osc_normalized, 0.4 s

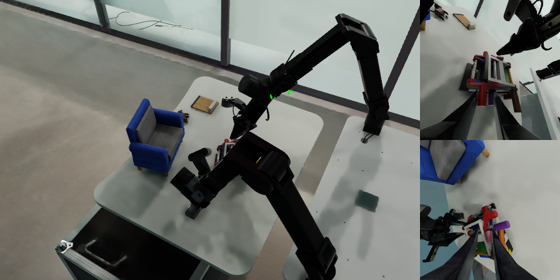R 391 -20 96, 33 50 -80, -12 -82 -56, 25. L 375 98 68, 6 -92 -38, -74 -30 60, 28. Camera 58 757 1024, 32 -58 -75, -88 -48 0

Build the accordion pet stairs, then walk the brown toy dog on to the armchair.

[0.002, 0.003, 0.002, 0.000, 0.000, 0.000, 0.46, 0.008, 0.006, -0.006, 0.018, -0.004, 0.008, 0.38]
